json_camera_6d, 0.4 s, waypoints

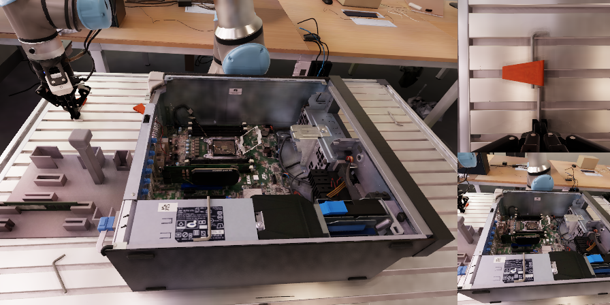R -427 -108 708, -7 69 72, 100 0 9, 3. Camera 484, 7 -68 -73
{"arm": {"position": [-0.427, -0.108, 0.708], "rotation": [-0.063, -0.725, 0.686, 0.996, 0.001, 0.092], "gripper": 0.003}}

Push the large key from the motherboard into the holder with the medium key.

{"arm": {"position": [-0.428, -0.113, 0.710], "rotation": [-0.063, -0.725, 0.686, 0.996, 0.002, 0.093], "gripper": 0.000}}
